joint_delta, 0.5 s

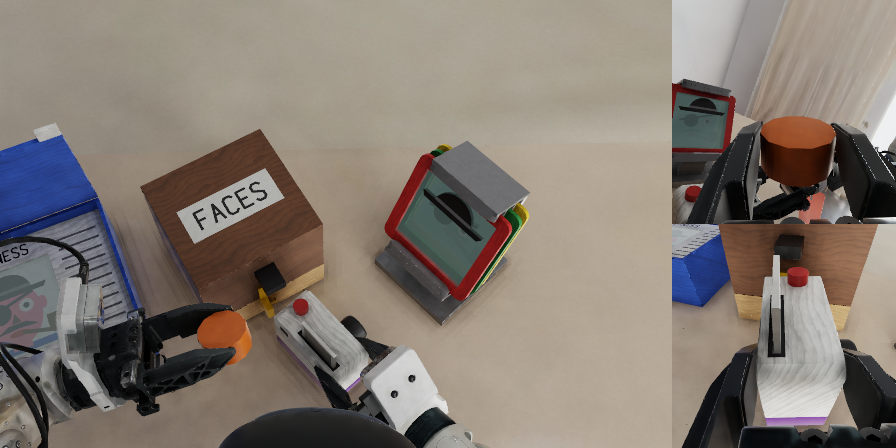R joints -6 -33 28 -46 30 39 -5, 244 3 85, 65 68 -34, 72 -69 0, 44. L joints 6 70 0 -24 -89 3 -55, 217 102 219, 30 -92 26, -91 -20 36, 40. Camera -3 -3 859, 45 3 -89, 7 -100 1

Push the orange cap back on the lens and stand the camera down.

R497280411536456252783456 L390434404463495527613460
